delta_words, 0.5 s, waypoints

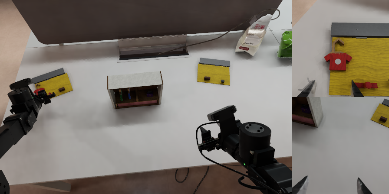R 209 577 228, -27 61 74, 94 1 34, 58. L -480 696 414, -37 56 74, 90 0 44, 41. Camera 748, 0 86 51, 100 0 0

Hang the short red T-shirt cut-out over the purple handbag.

R left 61 up 16 near 6 tipaway 5 cw 17 tipleft 31 close 9 L left 11 down 28 away 30 tipnear 9 tipright 5 close 1
